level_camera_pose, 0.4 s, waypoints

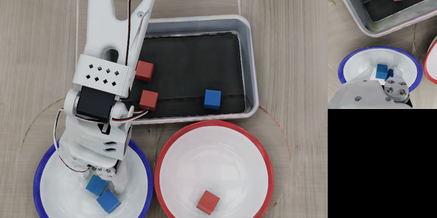R -76 604 66, -12 94 -31, 94 1 -33, 34. Camera 628, 0 97 24, 100 0 0
R481651266488594469594501467034

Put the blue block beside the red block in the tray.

R481651266488594468594501467000
